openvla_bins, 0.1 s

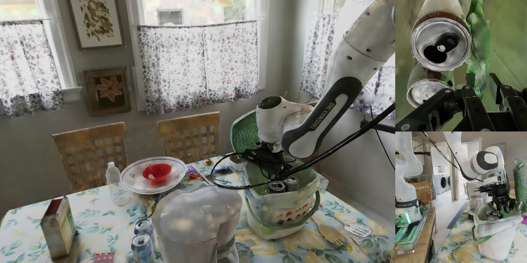R 291 171 959, 23 75 62, -71 -31 64, 25. Camera 710, -7 -93 -37

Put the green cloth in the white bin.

128 128 128 128 128 128 74
